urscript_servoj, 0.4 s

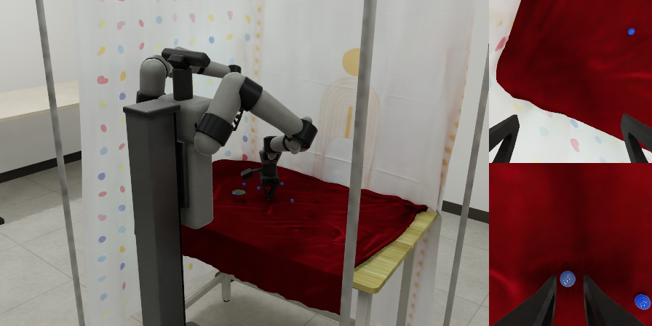R joints -51 27 -77 -94 -31 17 -68, 409 -18 19, 0 0 -100, 72 69 0, 23. L joints -87 31 -85 -58 32 49 -63, 532 258 228, 1 1 -100, -82 -57 -1, 89. Camera -1074 -1114 825, 73 60 -34, 64 -77 0
servoj([-0.8852, 0.4728, -1.3405, -1.6397, -0.5427, 0.3013, -1.1951]) # right
rq_move(188) # right
servoj([-1.5198, 0.5375, -1.4775, -1.0182, 0.5528, 0.8519, -1.1061]) # left
rq_move(3) # left

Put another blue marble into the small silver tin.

servoj([-0.8794, 0.4689, -1.3405, -1.6324, -0.5472, 0.2995, -1.1906]) # right
rq_move(230) # right
